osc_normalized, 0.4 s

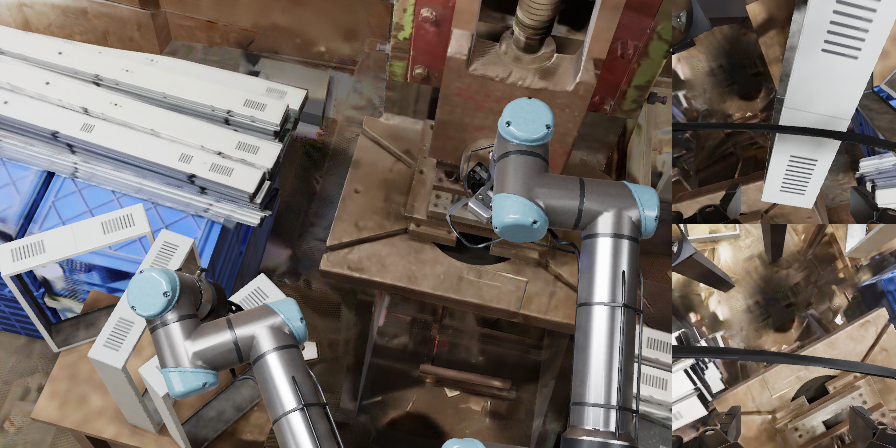R 431 -46 570, 12 -2 -99, 52 85 4, 87. L 239 388 435, 43 -19 -88, 41 91 0, 88. Camera -392 69 1784, 53 11 -84, 21 -98 0

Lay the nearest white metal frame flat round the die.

[0.041, 0.141, 0.016, 0.026, 0.057, -0.096, -1.00, -0.091, 0.086, -0.062, 0.003, -0.002, -0.065, -1.00]
